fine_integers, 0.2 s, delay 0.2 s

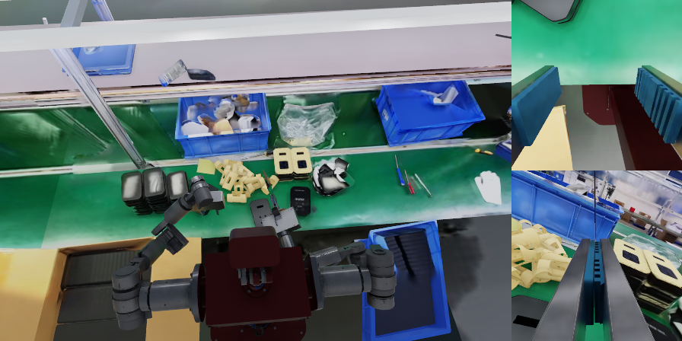R 395 -103 169, 98 16 -11, 19 -92 35, 1. L 357 173 152, -1 -1 -100, 0 -100 1, 56. Camera -112 2 1376, 47 -3 -88, -8 -100 -1
39464,-10277,16884,21698,5759,20104,57,35748,17328,15213,31288,-61,-122,5612

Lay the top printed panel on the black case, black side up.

34295,-9394,13067,14807,13129,16687,0,35748,17330,15211,31289,-44,-123,5640
